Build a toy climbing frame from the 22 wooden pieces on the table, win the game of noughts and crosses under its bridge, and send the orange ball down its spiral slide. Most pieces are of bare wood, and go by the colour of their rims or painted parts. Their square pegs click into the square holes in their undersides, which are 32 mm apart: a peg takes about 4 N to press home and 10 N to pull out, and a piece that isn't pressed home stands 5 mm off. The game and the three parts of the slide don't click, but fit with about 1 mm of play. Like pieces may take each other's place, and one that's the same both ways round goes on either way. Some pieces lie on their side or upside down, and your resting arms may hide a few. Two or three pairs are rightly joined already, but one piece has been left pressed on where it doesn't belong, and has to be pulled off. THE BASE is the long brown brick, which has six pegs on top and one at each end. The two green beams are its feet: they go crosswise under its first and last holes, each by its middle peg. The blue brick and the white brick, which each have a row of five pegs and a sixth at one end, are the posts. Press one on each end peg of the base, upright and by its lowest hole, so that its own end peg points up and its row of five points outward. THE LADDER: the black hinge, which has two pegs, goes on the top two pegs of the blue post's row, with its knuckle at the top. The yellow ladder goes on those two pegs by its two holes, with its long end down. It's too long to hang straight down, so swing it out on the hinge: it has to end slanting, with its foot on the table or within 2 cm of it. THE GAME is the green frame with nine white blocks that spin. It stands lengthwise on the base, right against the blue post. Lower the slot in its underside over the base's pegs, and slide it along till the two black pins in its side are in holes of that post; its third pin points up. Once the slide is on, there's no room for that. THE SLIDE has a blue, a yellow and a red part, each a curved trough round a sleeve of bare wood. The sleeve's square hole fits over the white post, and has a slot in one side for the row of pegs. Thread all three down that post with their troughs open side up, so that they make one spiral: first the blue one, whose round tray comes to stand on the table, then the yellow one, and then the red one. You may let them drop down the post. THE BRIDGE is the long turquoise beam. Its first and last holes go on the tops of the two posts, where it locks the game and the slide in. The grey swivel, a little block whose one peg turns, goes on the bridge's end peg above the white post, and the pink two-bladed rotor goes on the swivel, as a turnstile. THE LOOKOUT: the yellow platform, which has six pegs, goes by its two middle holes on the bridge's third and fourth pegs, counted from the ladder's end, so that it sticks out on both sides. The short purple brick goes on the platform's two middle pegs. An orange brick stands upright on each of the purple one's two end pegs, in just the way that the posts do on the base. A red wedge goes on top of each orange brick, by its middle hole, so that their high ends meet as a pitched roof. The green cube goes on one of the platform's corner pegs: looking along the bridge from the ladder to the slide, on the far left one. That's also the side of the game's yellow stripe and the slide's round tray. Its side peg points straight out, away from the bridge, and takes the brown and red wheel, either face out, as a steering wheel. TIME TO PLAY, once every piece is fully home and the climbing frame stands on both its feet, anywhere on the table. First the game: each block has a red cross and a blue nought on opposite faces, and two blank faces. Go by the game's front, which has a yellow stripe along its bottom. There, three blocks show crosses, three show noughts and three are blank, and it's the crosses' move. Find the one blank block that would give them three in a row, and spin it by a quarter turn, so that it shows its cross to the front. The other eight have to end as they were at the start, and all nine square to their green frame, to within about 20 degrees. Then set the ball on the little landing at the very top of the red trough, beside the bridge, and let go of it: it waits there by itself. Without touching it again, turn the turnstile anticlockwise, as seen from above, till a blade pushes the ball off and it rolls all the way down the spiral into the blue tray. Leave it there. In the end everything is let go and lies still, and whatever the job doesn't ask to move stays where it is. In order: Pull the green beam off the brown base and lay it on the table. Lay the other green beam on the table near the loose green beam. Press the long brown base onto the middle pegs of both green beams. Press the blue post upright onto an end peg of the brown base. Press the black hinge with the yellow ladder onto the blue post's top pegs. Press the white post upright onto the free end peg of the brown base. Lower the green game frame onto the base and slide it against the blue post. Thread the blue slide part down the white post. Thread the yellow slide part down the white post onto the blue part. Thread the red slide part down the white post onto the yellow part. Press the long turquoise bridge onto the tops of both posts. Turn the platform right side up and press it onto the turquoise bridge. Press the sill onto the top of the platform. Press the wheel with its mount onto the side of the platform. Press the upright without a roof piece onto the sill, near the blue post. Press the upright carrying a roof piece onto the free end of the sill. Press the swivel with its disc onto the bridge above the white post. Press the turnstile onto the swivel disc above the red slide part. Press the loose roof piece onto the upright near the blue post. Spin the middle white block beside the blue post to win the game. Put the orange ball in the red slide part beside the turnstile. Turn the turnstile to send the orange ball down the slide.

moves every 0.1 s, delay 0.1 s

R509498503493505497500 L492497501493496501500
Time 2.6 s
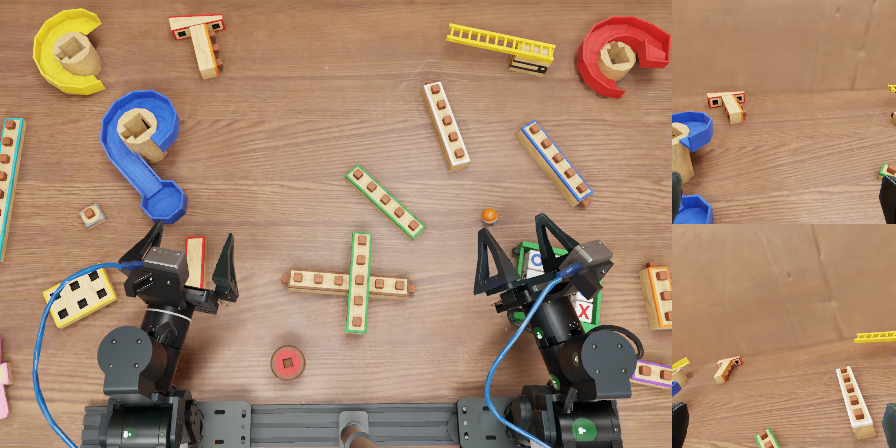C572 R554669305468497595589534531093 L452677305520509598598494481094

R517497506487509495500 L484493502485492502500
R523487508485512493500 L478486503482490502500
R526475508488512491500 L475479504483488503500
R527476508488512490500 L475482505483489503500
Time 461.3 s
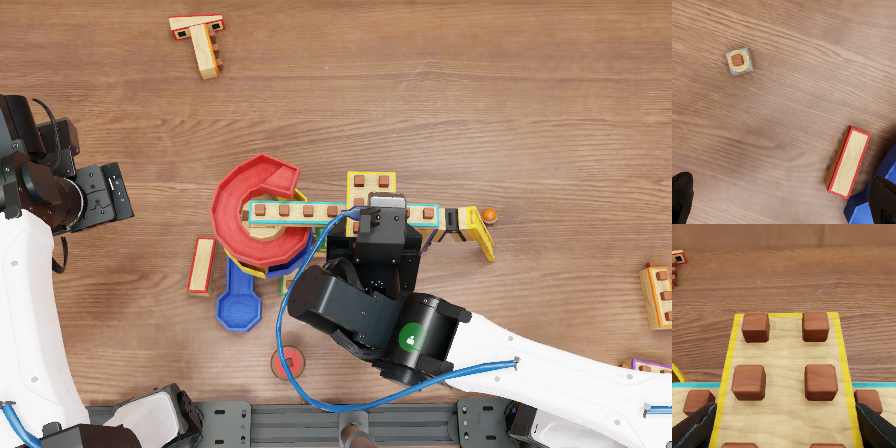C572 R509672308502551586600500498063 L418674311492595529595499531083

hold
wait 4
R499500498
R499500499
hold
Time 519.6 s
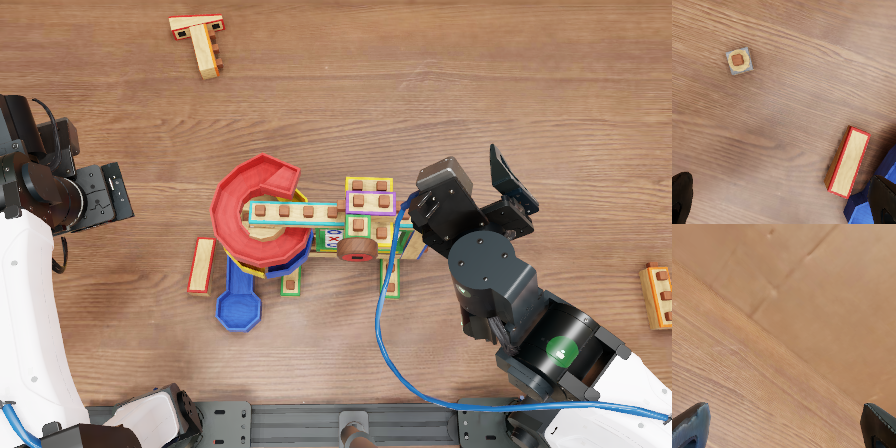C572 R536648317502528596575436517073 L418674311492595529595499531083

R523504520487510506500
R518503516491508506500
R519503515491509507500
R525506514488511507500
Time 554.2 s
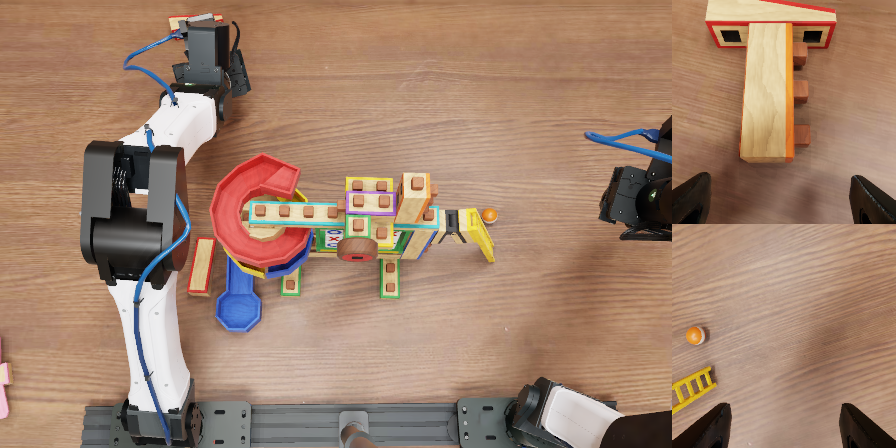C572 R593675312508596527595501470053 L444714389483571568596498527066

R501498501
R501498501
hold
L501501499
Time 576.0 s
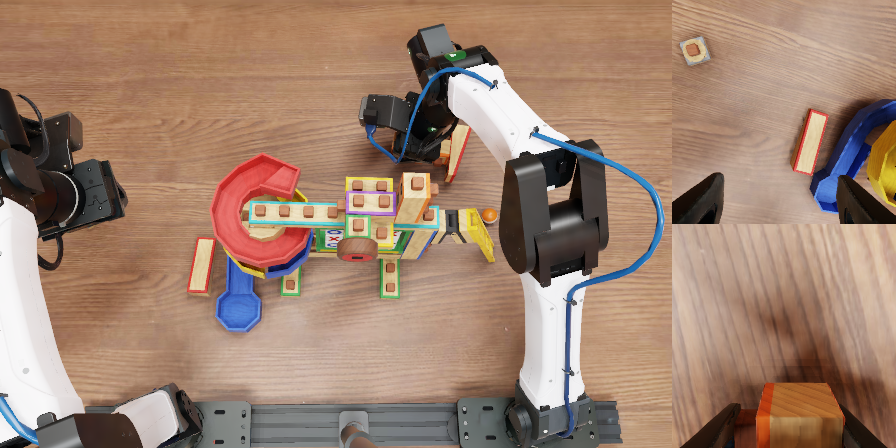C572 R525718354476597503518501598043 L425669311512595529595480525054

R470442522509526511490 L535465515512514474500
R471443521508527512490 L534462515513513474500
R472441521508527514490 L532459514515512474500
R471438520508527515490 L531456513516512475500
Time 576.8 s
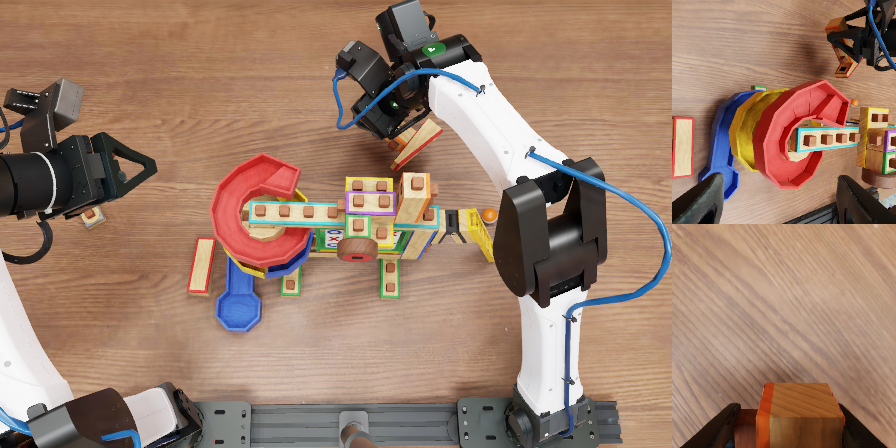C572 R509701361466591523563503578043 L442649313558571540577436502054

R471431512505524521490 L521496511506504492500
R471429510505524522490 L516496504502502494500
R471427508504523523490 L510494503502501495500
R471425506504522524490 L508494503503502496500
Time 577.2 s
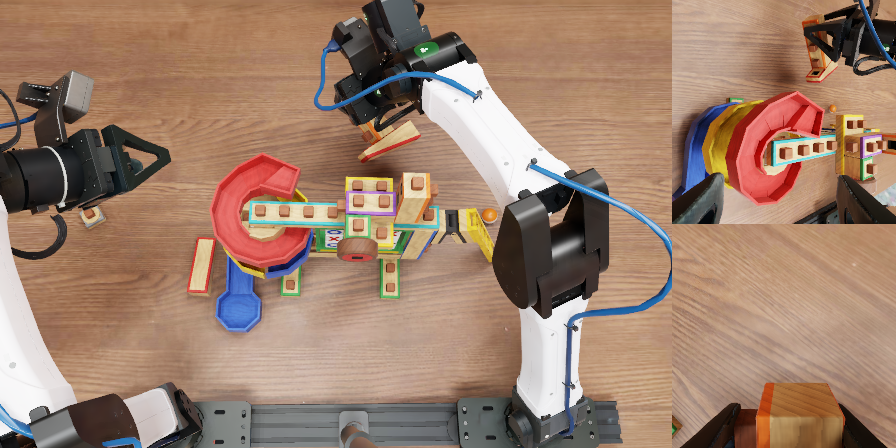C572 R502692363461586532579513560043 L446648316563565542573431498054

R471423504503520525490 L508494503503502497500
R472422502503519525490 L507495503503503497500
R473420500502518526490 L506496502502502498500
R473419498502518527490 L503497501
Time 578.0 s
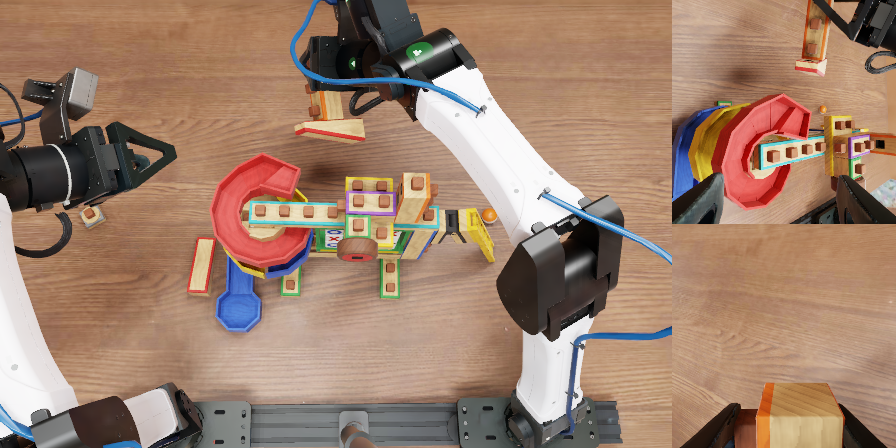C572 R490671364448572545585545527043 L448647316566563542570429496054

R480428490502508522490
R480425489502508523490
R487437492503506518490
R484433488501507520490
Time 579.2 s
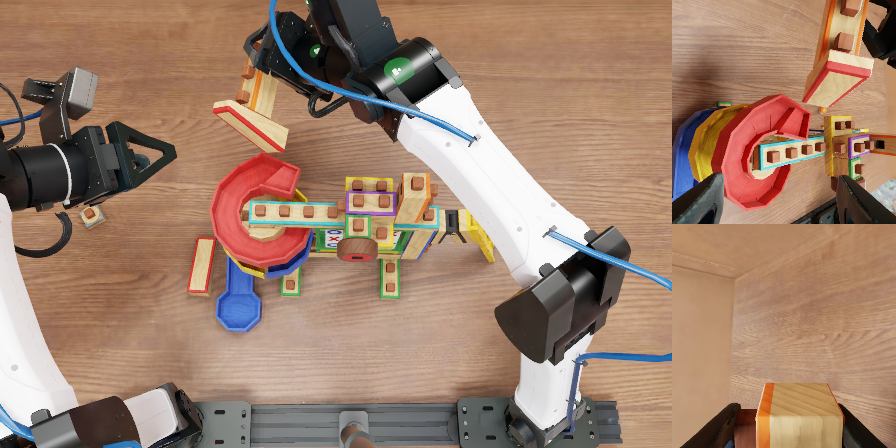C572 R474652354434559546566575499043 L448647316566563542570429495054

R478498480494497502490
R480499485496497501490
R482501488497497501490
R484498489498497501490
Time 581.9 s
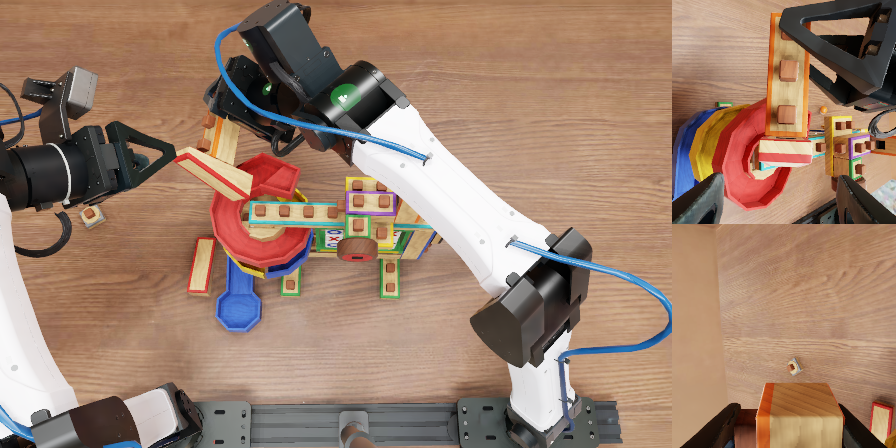C572 R461659340433567532569572492043 L448646317565563543571430494054

L515515507499501498500
L517519504497500497500
L518518503497499497500
L518518502496498497500
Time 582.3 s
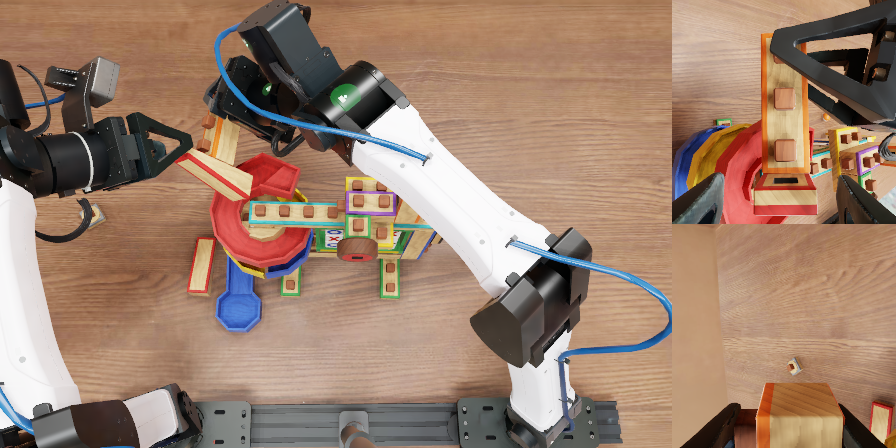C572 R461659340433567532569572492043 L452650322566561544571431488054

L516516500495498498500
L510512497495497498500
L508510497495497498500
L507510497496497499500
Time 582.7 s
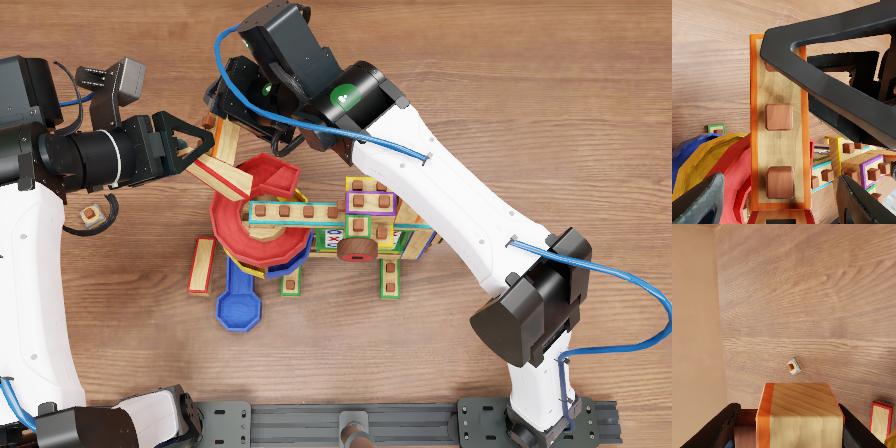C572 R461659340433567532569572492043 L457654324567561543570430489054

L508510497497498499500
L507510496497498499500
L506509496497498499500
L506509496497498499500
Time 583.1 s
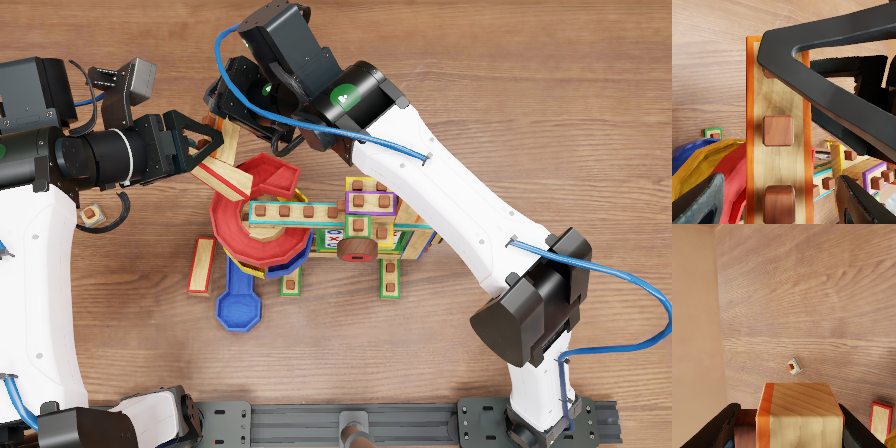C572 R461659340433567532569572492043 L459656326567561543570430489054

L506509497497498499500
L504507496497498499500
L502506494497498500500
L501505494497498500500
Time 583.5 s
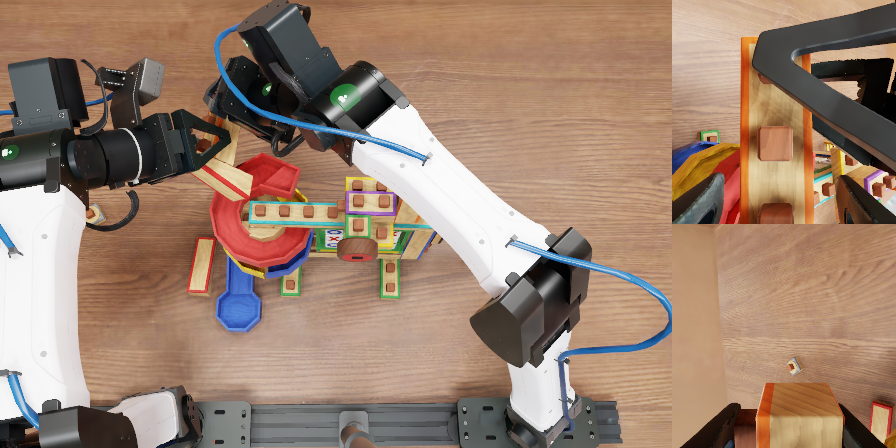C572 R461659340433567532569572492043 L461657327567560543570429490054

L501505494
L501504494
L500504494
L500502495
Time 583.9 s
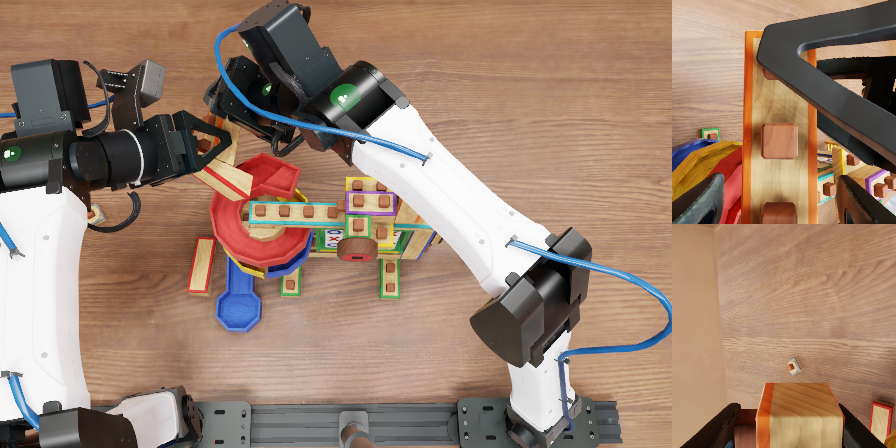C572 R461659340433567532569572492043 L461658326567561543570429492054

L500501497
L500501498
hold
hold
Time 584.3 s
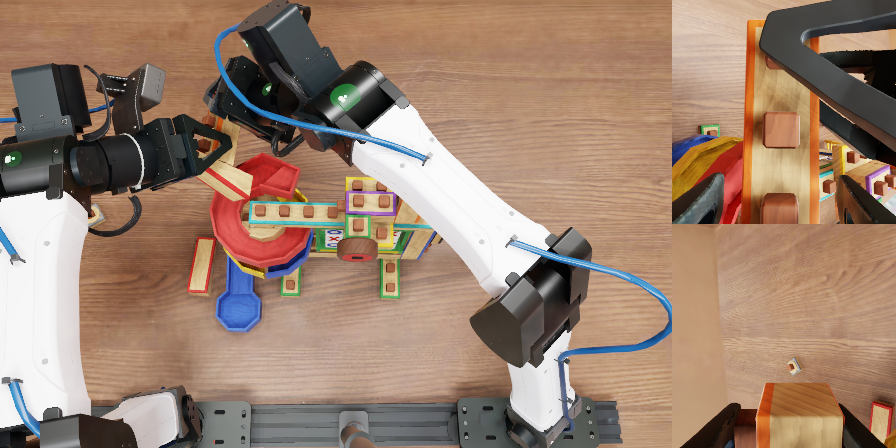C572 R461659340433567532569572492043 L461658325566561543570429493054

hold
L500500500500500500460
L500500500500501500460
L500500500500501500468
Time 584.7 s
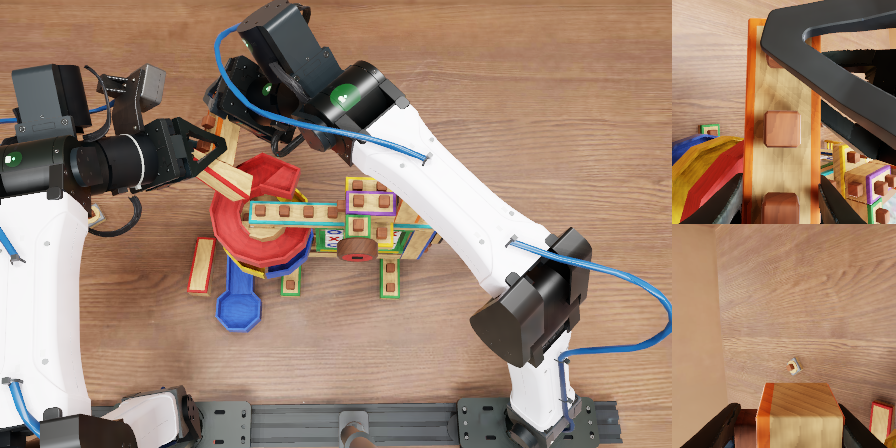C572 R461659340433567532569572492043 L461659325566561543570429493032

L500500500500500500469
L500500500500500500469
L500500500500500500469
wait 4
R501500500499500500521
R501500500499500500521
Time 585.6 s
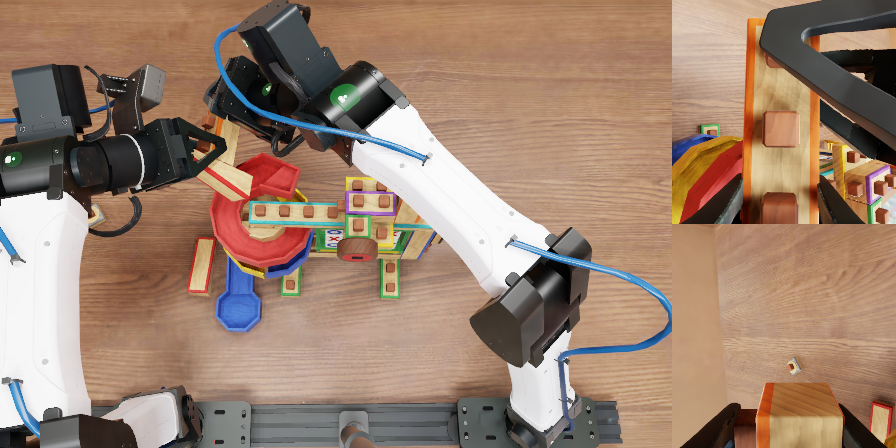C572 R461659340433567532569572492043 L461659325566561543570429493031

R500500501499500500518
R500502500
R500503500
R501504500
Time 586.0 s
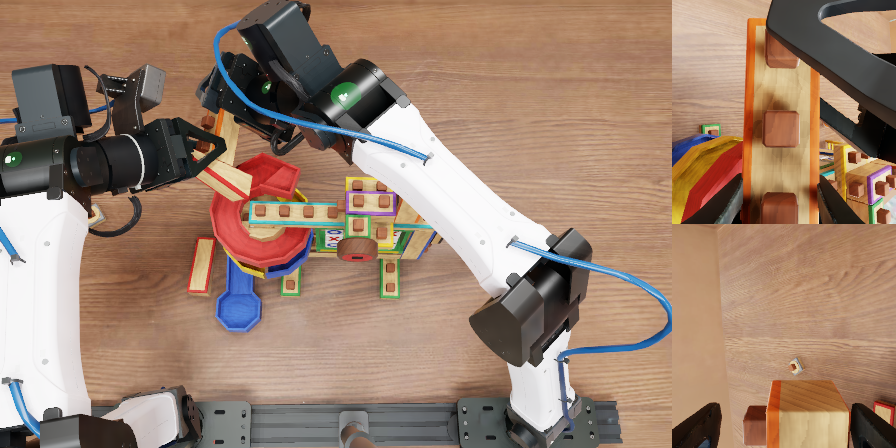C572 R461658340433567532569572492062 L461659325566562543571429493031

R509495496
R517486492
R523476488
R528465486
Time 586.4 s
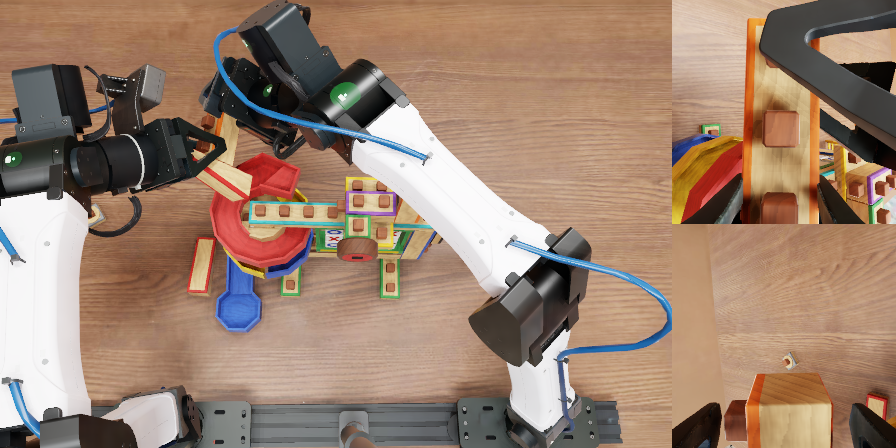C572 R462660339434569530570571490062 L461659325566562543571429493031

R524466490504500502500
R517475494504500502500
R511490496
R509498497
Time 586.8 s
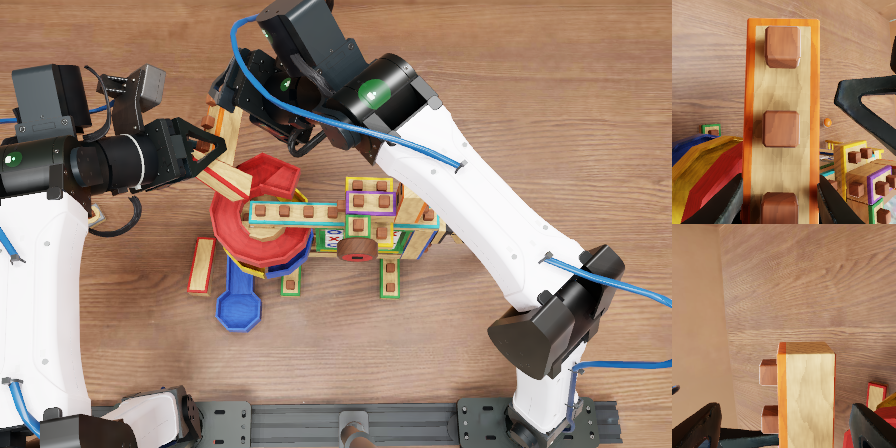C572 R467652337433568531569572490062 L461659325566562543571429493031

R509498497
R509497497
R507493498
R505491498
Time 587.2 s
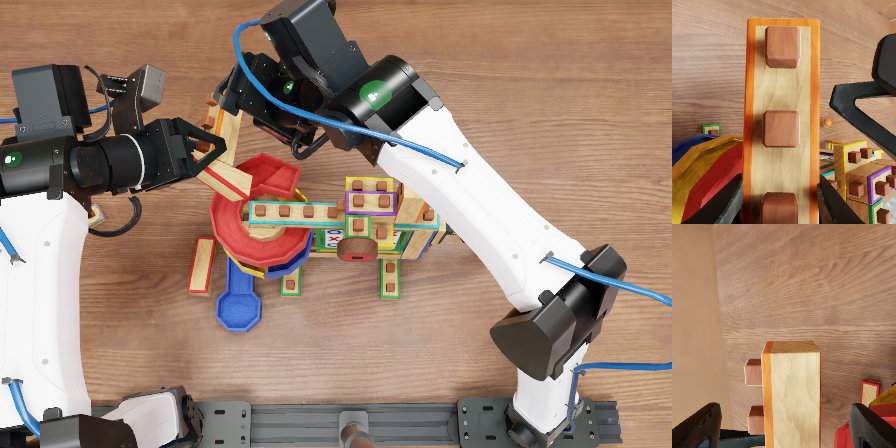C572 R468653336434569531569571490062 L461659325566562543571429493031

R503494498
hold
R500502500
R499503501
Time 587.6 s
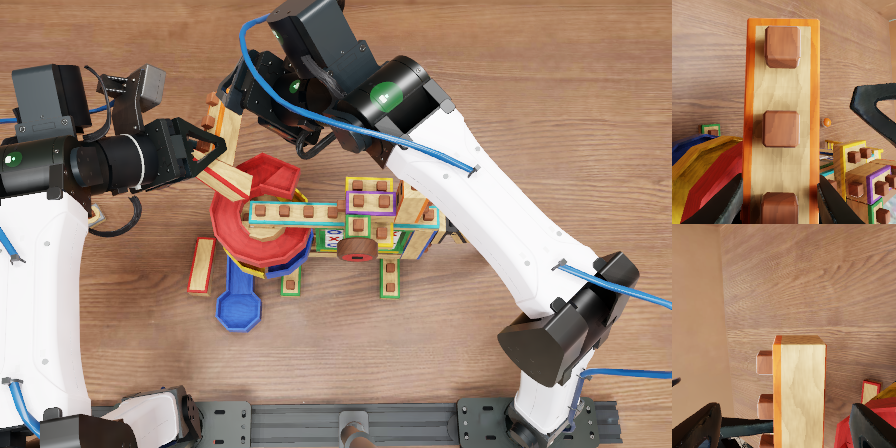C572 R469650336433567531569572492062 L461659325566562543570429493031

R499502501
R499502501
R499502501
R499502501
R499502501
R499502501
R499502501
R499502501
R499502501
R499502501
R499502501
R499502501
R499502501
R514505505502496496500
R528508508505492493500
R533508510507490491500
R537507506508486491500
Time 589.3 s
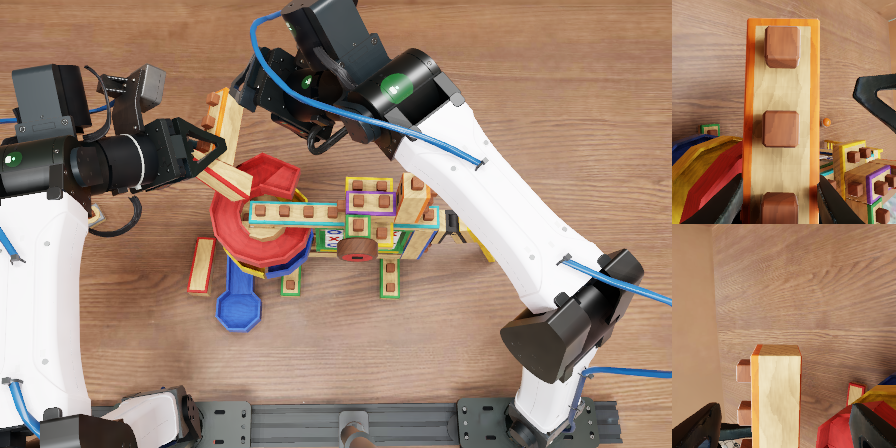C572 R474653338436570531572569494062 L461659325566562543570429493031

R537503501509483491500
R535501499509483492500
R536496496511482493500 L505491497496499496490
R538493493512481494500 L511481493493497492490
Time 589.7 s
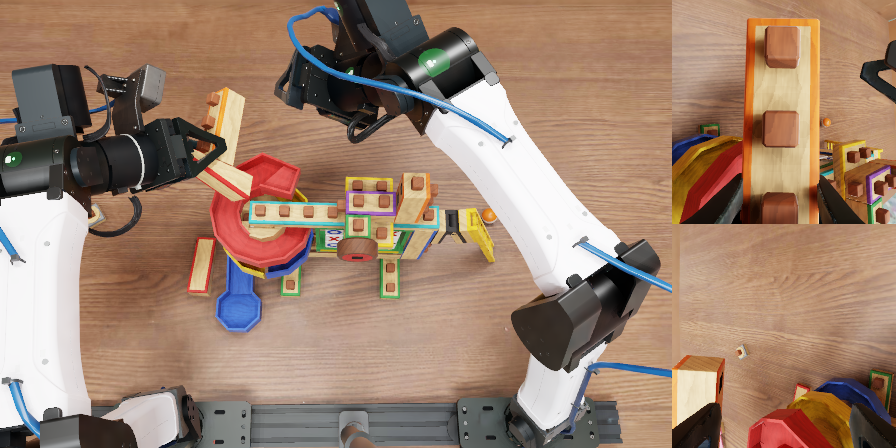C572 R487658342440576526579561505062 L461659325566562542570429493031

R537491492511482495500 L513474494493496490490
R538489492512481496500 L514469496492494490490
R538491489512479496500 L514470493490493489490
R535492489511480496500 L513473493490493490490
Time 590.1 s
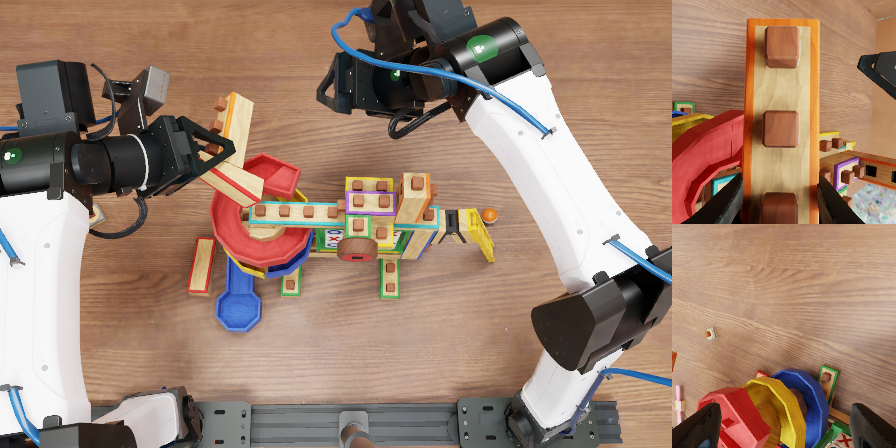C572 R500659342442578523582554521062 L465654322570560538564423504031

R534491487512479497500 L512473492489493490490
R535491485512478498500 L513473491488492490490
R532491484511480499500 L511475492489493491490
R532489483513479500500 L512475490488493491490
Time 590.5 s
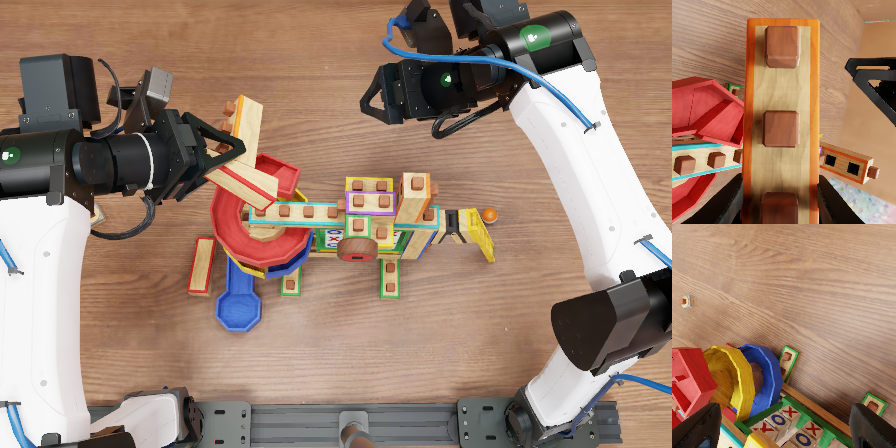C572 R514660341443580518579548537062 L469649319574558534555419519031

R533489480514478501500 L512474489487493490490
R528489481513480501500 L511476490489493491490
R528488480514479503488 L511475489487493491490
R528488476515477503488 L513474486485492491490
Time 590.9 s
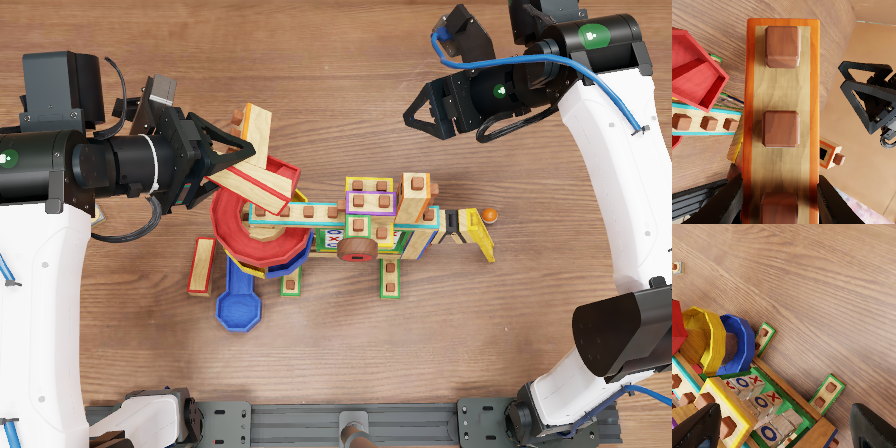C572 R526660337441580515573544553059 L473644315577556530546418535031

R522489480513481503494 L510477490488494492490
R520487479516479505500 L510477488487493492490
R520487474517478506500 L512477486484492491490
R524486471520477507500 L514476484481492490490
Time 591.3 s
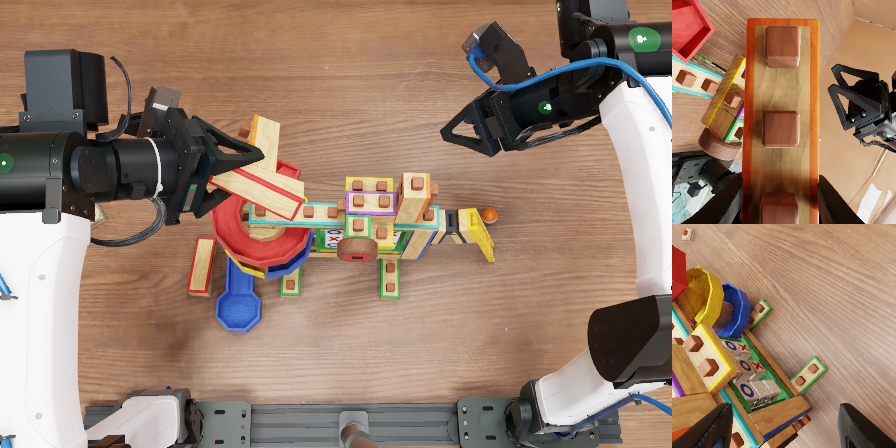C572 R536659332438577512562540568051 L477639310579555526538422550031

R522484472523477508500 L513475483479491490490
R516483472525477509500 L512482489477491490490
R513483473526478509500 L511489495476492491490
R503486474525478510500 L511493496475492492490
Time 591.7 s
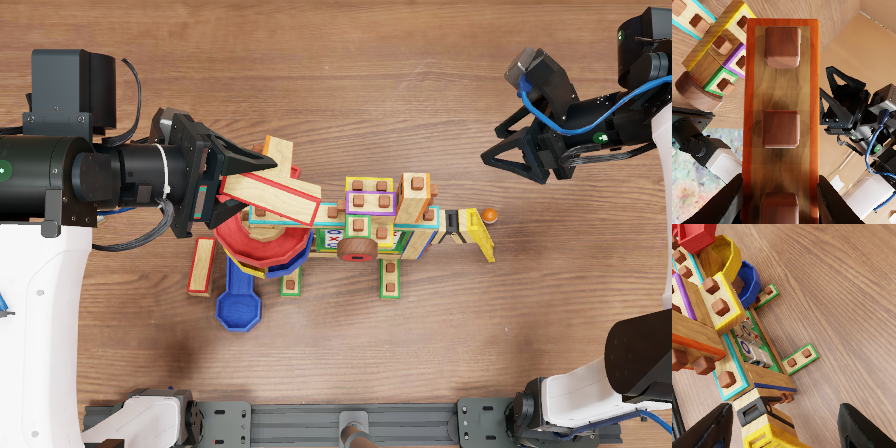C572 R545657326432572512548532582051 L481634306582553521528430566031

R496488475525478510500 L511494498474492492490
R481493476523477511500 L511501499473492493490
R472496476522476511500 L510506501472492494490
R467499475520477512500 L509517508471492495490
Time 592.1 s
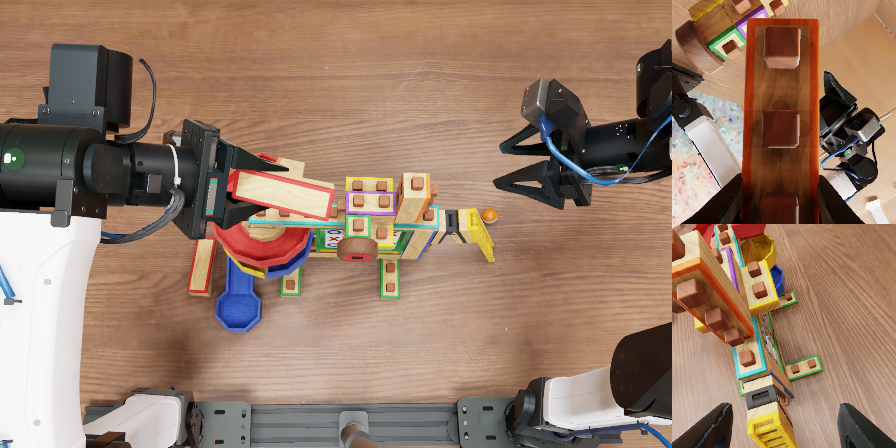C572 R546657318423563509526517595051 L484634303585551513517450585031

R465500473519477513500 L509527515470492496490
R468501481515484511500 L507536519471492497490
R472500489511491508500 L506536519475493497490
R477499492506496506500 L505532515479494498490
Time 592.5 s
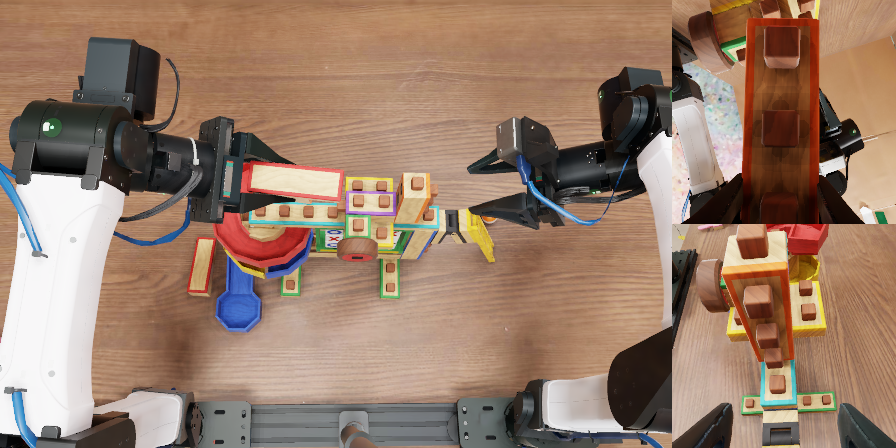C572 R538660312417555502505504600051 L487642307586550506509474596031

R484496491501498505500 L504519509486496498490
R489494492499500504500 L503517506488497499490
R492494494499500503500 L503516506489497499490
R493494493499500503500 L503518507489497499490
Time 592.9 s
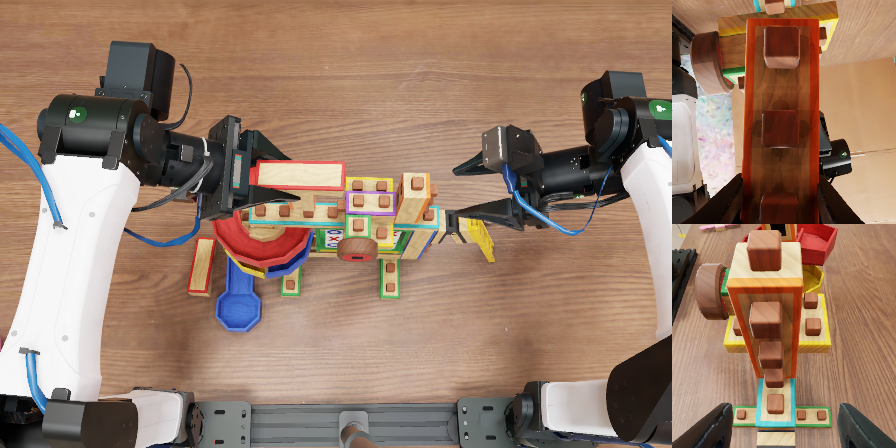C572 R534661311416553502502500600051 L487649309587550502505487599031

R494494493499500503500 L502518507489497499490
R494494493499500503500 L502514505491498499490
R495494495 L504511505493498499490
R496496497 L506510504494498499490
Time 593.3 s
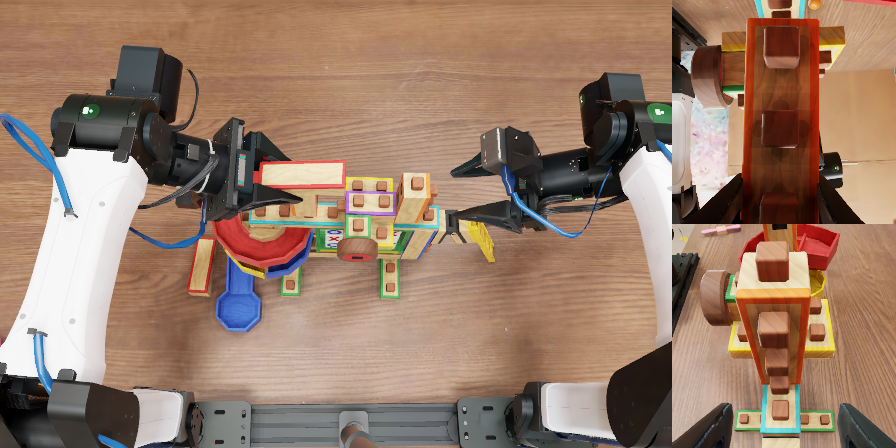C572 R533660310415552502502500600051 L488653310587550501502495600031

R498499498 L508510503494498500490
L508509502493498500490
L506507501494498500490
L503505501495499500490
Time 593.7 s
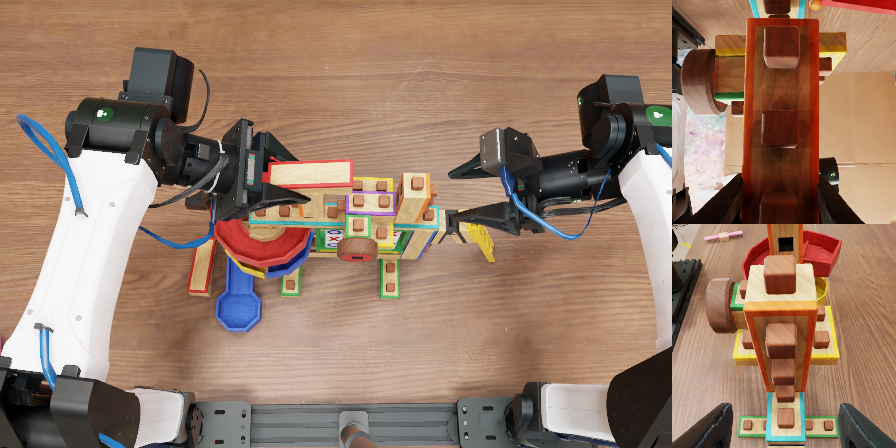C572 R533660310414551501502501600051 L490655311587550500501497600031

L501504502496499500490
L501503502
L501503502
L501503502
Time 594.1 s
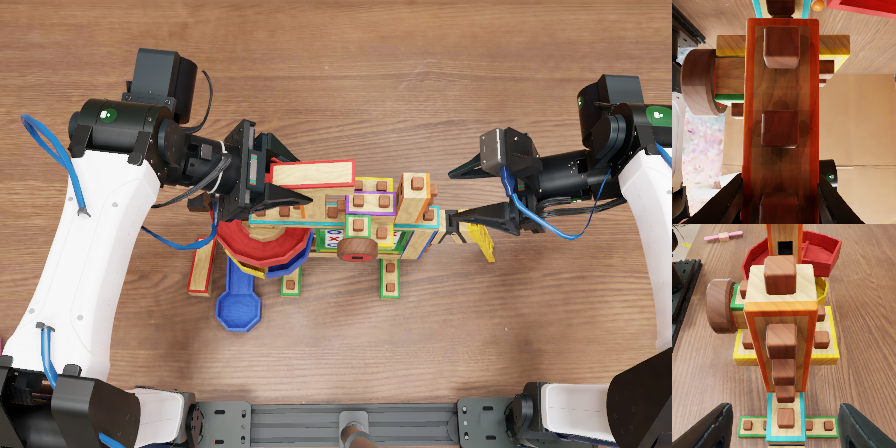C572 R533660310414551501502501600051 L490655311587549500501499600031

L501503502
L500503502
L500502501
hold
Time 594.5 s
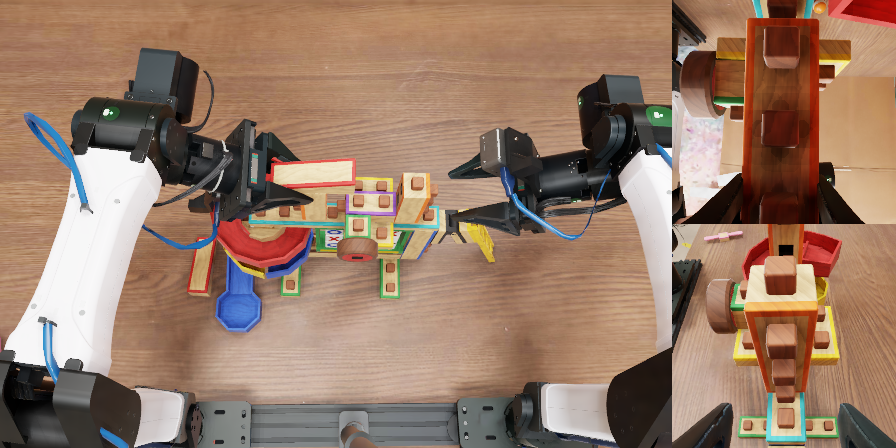C572 R533660310414551501502501600051 L491656311587550499500501600031

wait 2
R489506500501500500500
R480511500502500499500
R481509497
R484509497495502500500
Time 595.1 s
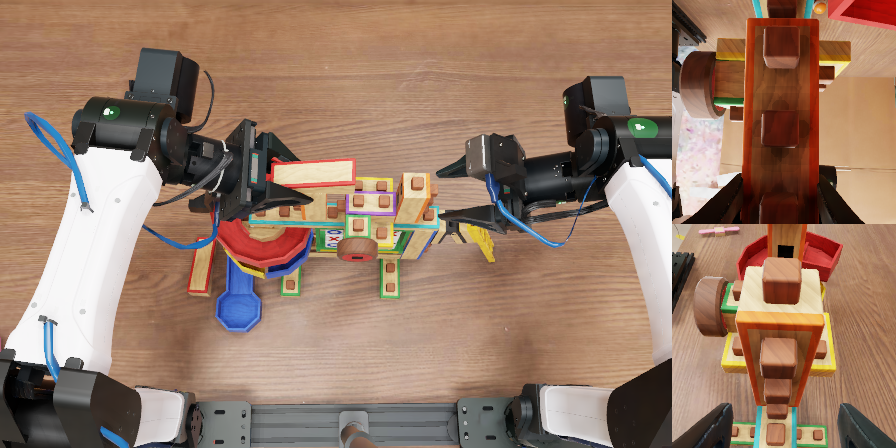C572 R528662310414551503500495600051 L491656311587550499500501600031

R486510500495503499500
R486511500495502499500
R492508499494503499500
R494507500495503499500
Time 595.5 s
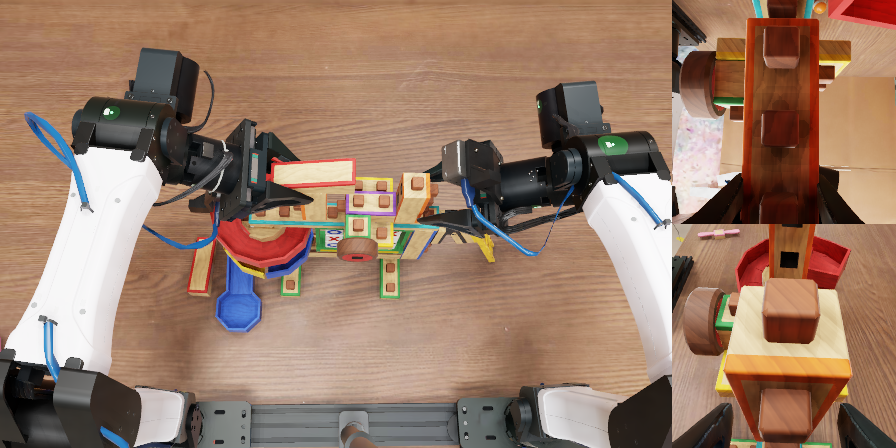C572 R523664310414550502500496600051 L491656311587549499500501600031

R495506501497502498500
R493506500497501498500
R494507501498502498500
R494507501498502498500
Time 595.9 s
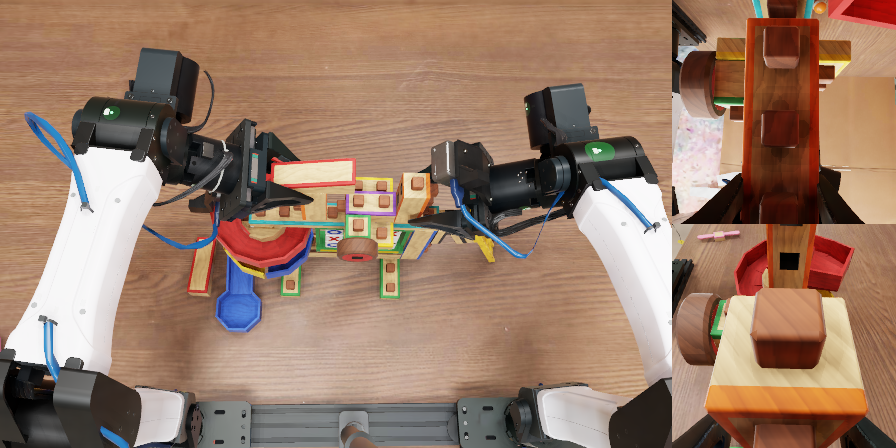C572 R520666310414550502501497600051 L491656311587549499500501600031

R494507500498502498500
R496506501498502498500
R499504501497502498500
R501503501498502499500
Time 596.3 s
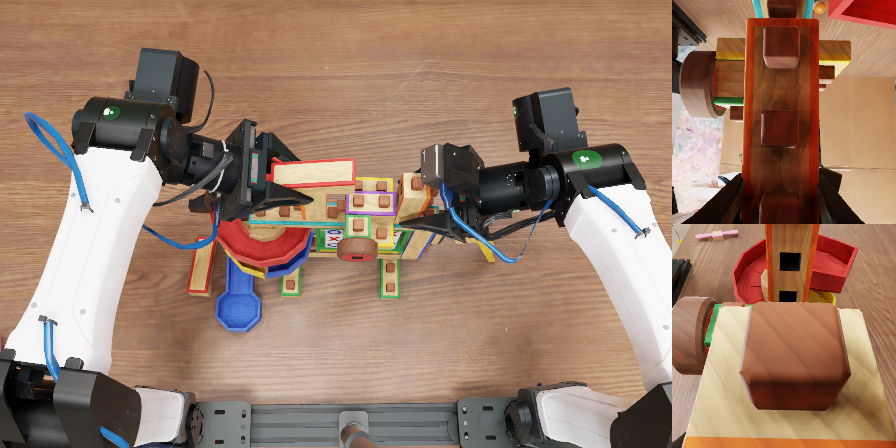C572 R518667310414551502501498600051 L491656311587549499500501600031

R501502501
R501502501
R501501502
R501501502
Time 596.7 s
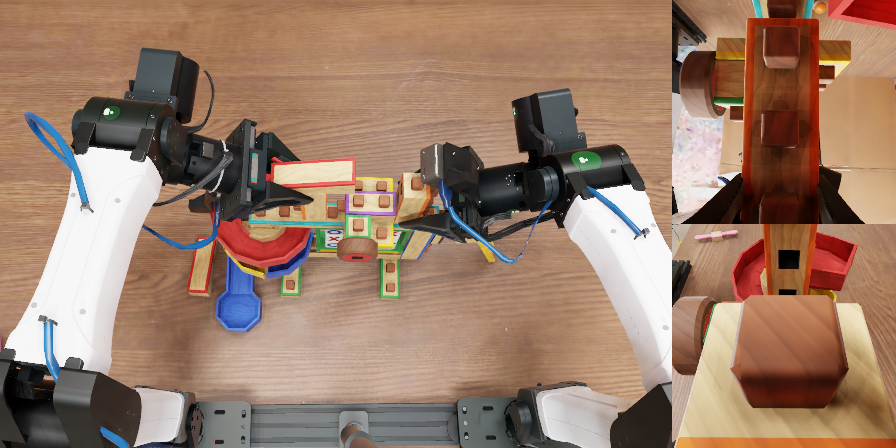C572 R518667310414551502502499600051 L491656311587549499500501600031

R501501501
hold
hold
R501500501500500499460
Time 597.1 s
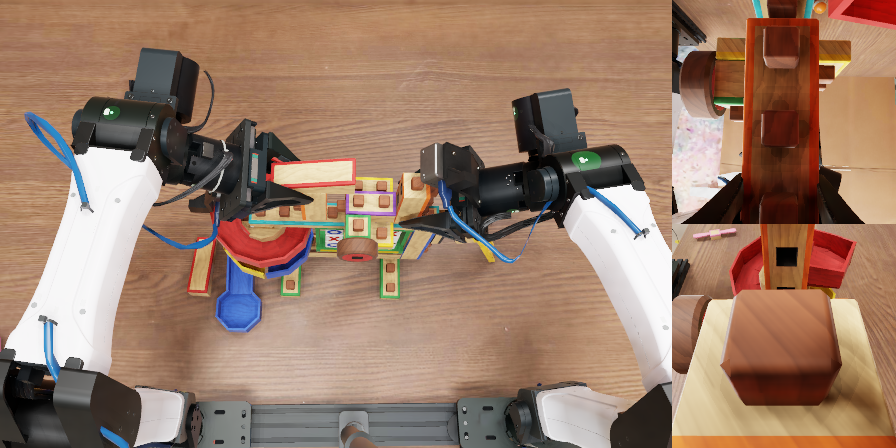C572 R518668310414551503503499600051 L491656311587549499500501600031

R500500501500500500460
R500500501500500500471
R500500501500499500470
R500500501500499500470
